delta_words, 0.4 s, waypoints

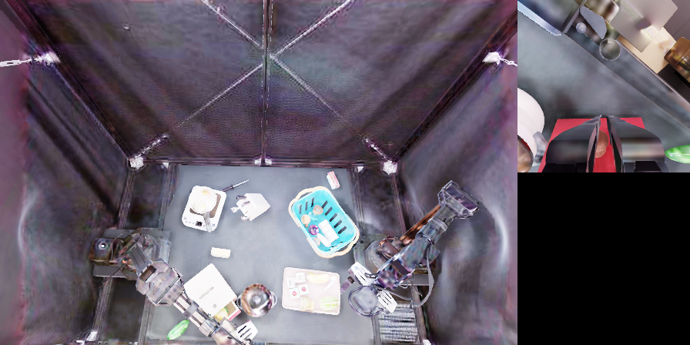R 286 984 55, -44 82 -35, 63 1 -78, 62. L -89 1207 -31, -17 96 20, -79 -1 -62, 4. Camera 1256, 0 90 44, 100 0 0

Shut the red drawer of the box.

R right 0 tipaway 0 open 1 L left 15 up 13 away 28 ccw 1 tipright 1 close 1
